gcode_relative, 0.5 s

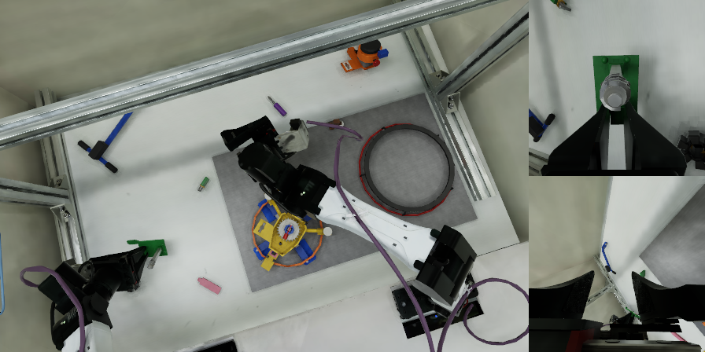R 466 67 170, 79 16 -59, -54 -29 -79, 75. L 297 359 79, 50 -20 -85, -84 14 -53, 15. Camera 233 70 956, 18 -5 -98, -28 -96 0

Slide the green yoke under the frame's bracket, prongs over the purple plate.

T1 G91 G1 X34.2 Y5.8 Z1.2 A3.4 B-7.1 C-3.9 S75.2
T2 G91 G1 X42.5 Y-38.7 Z20.1 A-6.9 B-5.3 C1.5 S0.0
